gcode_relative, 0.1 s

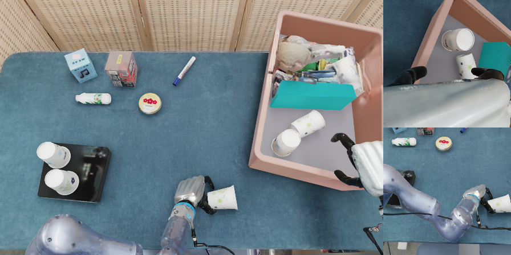R 397 -359 260, 36 28 -89, 89 18 42, 67, tips -1 87 128, -10 143 143, -21 77 98, -34 85 78, -49 82 69. L 322 -87 30, -20 -67 -72, 95 6 -32, 67, tips -11 82 131, 0 140 143, 12 80 93, 28 85 80, 45 83 72. Camera 236 -16 855, 36 0 -93, 1 -100 1

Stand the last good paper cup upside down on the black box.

T1 G91 G1 X0.0 Y0.0 Z0.0 A0.0 B0.0 C0.0 S74.3
T2 G91 G1 X0.0 Y0.0 Z0.0 A0.0 B0.0 C0.0 S71.6
